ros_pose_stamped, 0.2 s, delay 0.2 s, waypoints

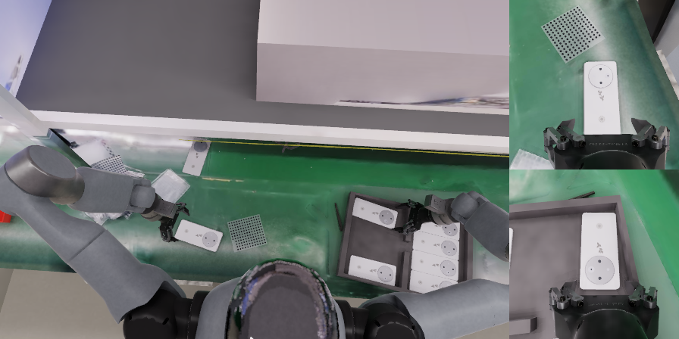R 370 -458 27, 12 40 -91, 96 -28 0, 82. L 277 292 62, -8 -30 -95, -96 27 0, 93. Camera 15 35 1279, 38 2 -92, 6 -100 1
right_pose: {position: {x: 0.3696, y: -0.4577, z: 0.0274}, orientation: {x: -0.782, y: -0.585, z: -0.172, w: 0.127}}
right_gripper: {position: 0.0816}
left_pose: {position: {x: 0.2773, y: 0.2925, z: 0.0619}, orientation: {x: 0.598, y: -0.786, z: 0.095, w: 0.122}}
left_gripper: {position: 0.0930}

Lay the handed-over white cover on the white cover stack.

right_pose: {position: {x: 0.3707, y: -0.4562, z: 0.0198}, orientation: {x: -0.783, y: -0.586, z: -0.165, w: 0.127}}
right_gripper: {position: 0.0810}
left_pose: {position: {x: 0.2777, y: 0.2926, z: 0.0620}, orientation: {x: 0.598, y: -0.786, z: 0.095, w: 0.122}}
left_gripper: {position: 0.0944}
